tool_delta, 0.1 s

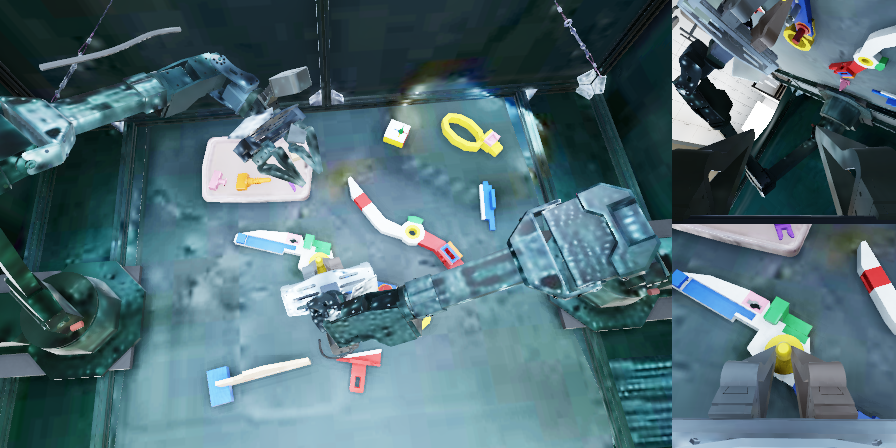R -33 746 220, -18 76 62, 96 -2 29, 13. L -48 601 327, 69 35 -64, 43 51 75, 54. Camera 795, -1 93 37, 100 1 0

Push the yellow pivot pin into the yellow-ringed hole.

R506499499500501500487 L500500500500500500501
